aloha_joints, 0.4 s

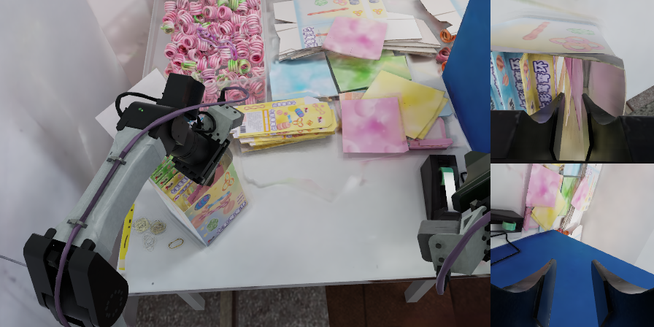R joints 19 61 87 -59 -12 -98, 281 -212 375, 70 47 -54, 45 29 84, 40. L joints -13 109 105 -66 7 22, 393 209 167, 29 -20 -93, -59 -81 -1, 19. Camera -2 1 855, 52 16 -84, 9 -99 -13
[-0.234, 1.907, 1.832, -1.160, 0.129, 0.378, 0.22, 0.335, 1.070, 1.517, -1.033, -0.210, -1.705, 0.46]

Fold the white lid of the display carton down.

[-0.097, 1.637, 1.803, -1.229, 0.287, 0.457, 0.34, 0.335, 1.070, 1.517, -1.033, -0.210, -1.705, 0.46]
